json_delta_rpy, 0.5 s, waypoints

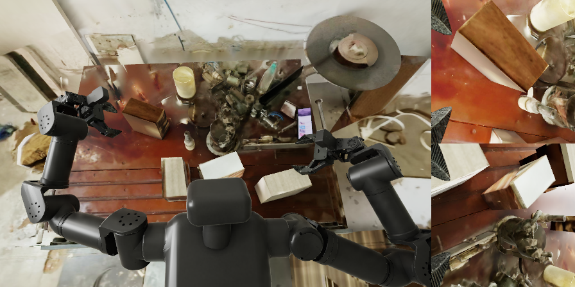R 303 -301 230, 21 63 -74, 95 -30 1, 95. L 480 388 217, 15 -44 -88, -95 -30 0, 95. Camera -10 -4 1156, 38 0 -93, -4 -100 -1

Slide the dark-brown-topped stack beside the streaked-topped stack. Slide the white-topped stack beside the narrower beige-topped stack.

{"right": {"position": {"x": 36.9, "y": 138.6, "z": -79.9}, "rotation": {"roll": -4.3, "pitch": 2.0, "yaw": 27.4}}, "left": {"position": {"x": 60.6, "y": -40.7, "z": 0.3}, "rotation": {"roll": 15.4, "pitch": 5.0, "yaw": -29.2}}}
